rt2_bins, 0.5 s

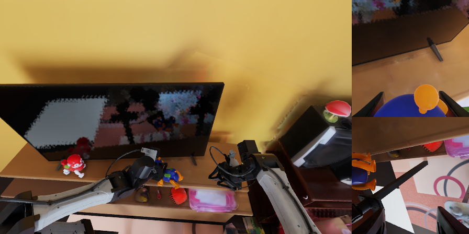R 216 -198 199, 10 58 -81, -23 -78 -59, 49. L 289 45 165, 71 -41 -57, -29 -91 29, 51. Camera -57 -34 836, 70 3 -71, 6 -100 2

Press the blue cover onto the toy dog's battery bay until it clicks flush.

0 128 128 128 128 128 128 128 148 130 123 176 80 138 219
